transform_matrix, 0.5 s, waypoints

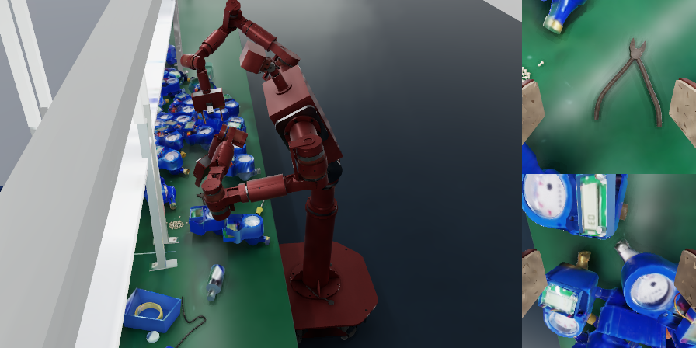R 463 -365 219, -16 -1 -99, 99 1 -16, 74. L 507 27 155, 30 -27 -92, -63 -78 2, 73. Base. Head 0 65. Camera 415 1684 1301, -7 -82 -56, -100 9 0
right matrix: -0.014 0.987 -0.162 0.463 1.000 0.014 -0.005 -0.365 -0.003 -0.162 -0.987 0.219; gripper: 0.074
left matrix: 0.717 -0.630 0.299 0.507 -0.571 -0.776 -0.267 0.027 0.401 0.021 -0.916 0.155; gripper: 0.073
base: 0.000 0.000 0.000
head: 0.000 1.133

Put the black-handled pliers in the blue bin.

right matrix: -0.014 0.987 -0.161 0.463 1.000 0.014 -0.006 -0.365 -0.003 -0.161 -0.987 0.218
left matrix: 0.583 -0.751 0.308 0.505 -0.661 -0.660 -0.358 -0.028 0.472 0.005 -0.882 0.082; gripper: 0.074
